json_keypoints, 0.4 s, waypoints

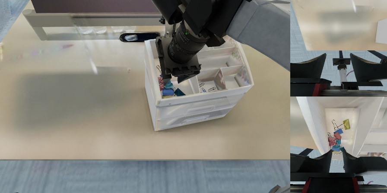R 320 -80 205, 37 11 -92, 18 -98 -4, 37. L 269 352 312, 47 -1 -88, -1 -100 1, 87. Camera 53 -4 550, 52 -1 -85, -1 -100 0
{"right": {"points": [275.6, -92.3, 315.8, 314.5, -51.5, 206.1, 324.6, -107.7, 203.6]}, "left": {"points": [212.8, 353.6, 418.0, 269.0, 298.8, 312.7, 269.7, 405.8, 311.7]}}

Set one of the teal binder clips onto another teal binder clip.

{"right": {"points": [284.5, -86.3, 296.6, 318.4, -48.5, 184.2, 328.7, -104.4, 182.9]}, "left": {"points": [212.7, 353.6, 418.1, 269.0, 298.7, 312.9, 269.8, 405.7, 311.8]}}
